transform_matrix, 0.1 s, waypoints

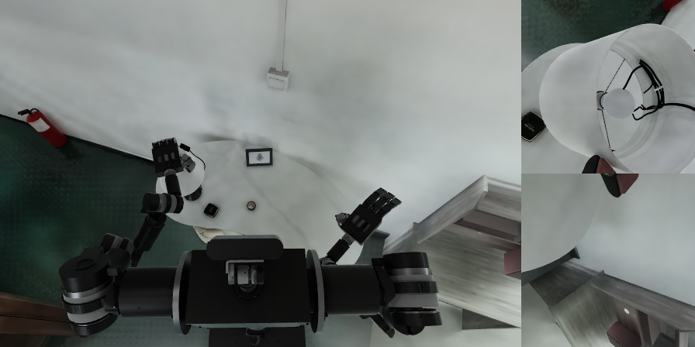R 360 -481 275, 94 0 -33, -1 -100 -1, 117, tips -37 85 167, 68 210 227, 65 238 202, 64 257 170. L 604 337 355, 69 -58 -44, -47 -82 34, 94, tips -48 -84 163, 20 -199 200, 13 -224 175, 7 -239 143. Camera -117 -38 1552, 48 0 -88, -1 -100 -1
right matrix: 0.329 -0.009 0.944 0.360 -0.015 -1.000 -0.005 -0.481 0.944 -0.013 -0.329 0.275; gripper: 0.117; thumb: -0.037 0.085 0.167; index: 0.068 0.210 0.227; middle: 0.065 0.238 0.202; ring: 0.064 0.257 0.170
left matrix: 0.555 -0.466 0.689 0.604 0.029 -0.817 -0.576 0.337 0.831 0.339 -0.440 0.355; gripper: 0.094; thumb: -0.048 -0.084 0.163; index: 0.020 -0.199 0.200; middle: 0.013 -0.224 0.175; ring: 0.007 -0.239 0.143

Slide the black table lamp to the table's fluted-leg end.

left matrix: 0.538 -0.479 0.694 0.605 0.018 -0.816 -0.578 0.337 0.843 0.323 -0.430 0.370; gripper: 0.093; middle: 0.014 -0.224 0.175; ring: 0.006 -0.238 0.142
